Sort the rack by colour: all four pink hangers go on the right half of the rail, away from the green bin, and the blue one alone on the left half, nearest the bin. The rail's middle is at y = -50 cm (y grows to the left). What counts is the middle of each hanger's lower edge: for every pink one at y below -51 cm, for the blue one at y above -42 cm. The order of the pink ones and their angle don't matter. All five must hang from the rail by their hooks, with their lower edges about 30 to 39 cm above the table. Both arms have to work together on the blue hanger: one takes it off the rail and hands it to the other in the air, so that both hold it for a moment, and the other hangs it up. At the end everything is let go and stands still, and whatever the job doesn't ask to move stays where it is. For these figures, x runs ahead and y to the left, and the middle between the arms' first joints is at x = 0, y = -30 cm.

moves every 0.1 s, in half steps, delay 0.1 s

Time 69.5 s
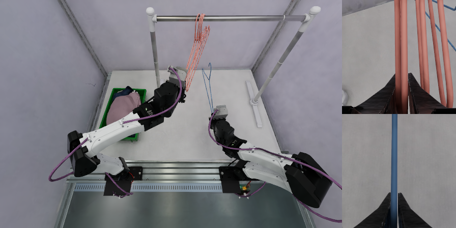C560 R551686356496519598600492506004 L510633365537514592592502462006

R464546500507494515497 L571498487502492500494
R449522486511492517497 L575496487502492500494
R455494487515494521497 L559496488
R455488479511496519497 L563496488
R465486478509502515497 L565496488
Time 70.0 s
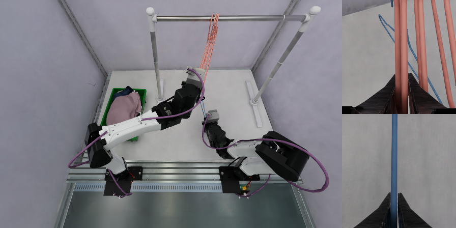C560 R542696356488520597599493514004 L524634364534514593594502465006

R477488480507504513497 L557496488
R469492478503502510497 L567498487
R471488480503504510497 L565496484
R475488484503504508497 L555496486
R471490484504502506497 L557498484
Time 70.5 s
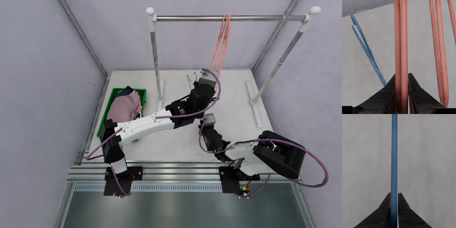C560 R535695351483518597598496517004 L537634364534513593594502465006

R479496489502506504497 L547498485
R479498487500506504497 L549496487
R481496489500504506497 L543500485
R487496491500506506497 L533498484
R491498491500506504497 L527496486
